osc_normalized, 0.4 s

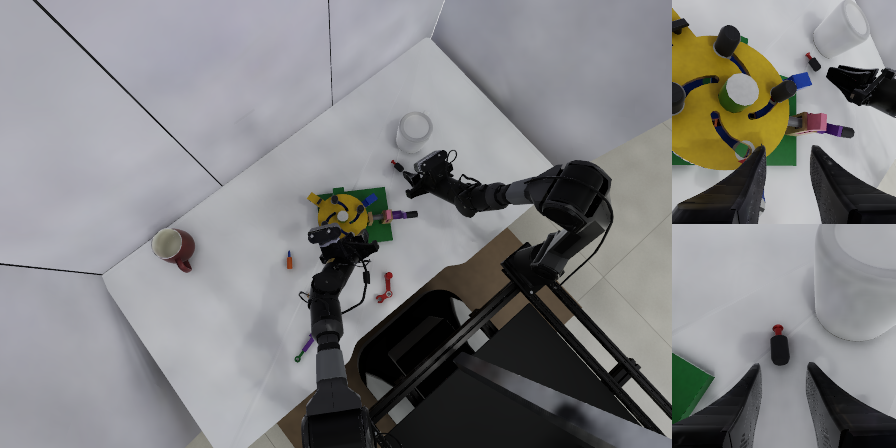R 372 -238 51, 73 2 -68, -6 -99 -10, 31. L 321 7 142, 27 -67 -69, -42 -73 55, 32. Camera 240 140 1022, 15 -12 -98, -63 -78 0

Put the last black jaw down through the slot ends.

[-0.015, -0.005, -0.012, -0.026, -0.002, 0.041, 0.36, 0.000, 0.000, 0.000, 0.000, 0.000, 0.000, 0.36]
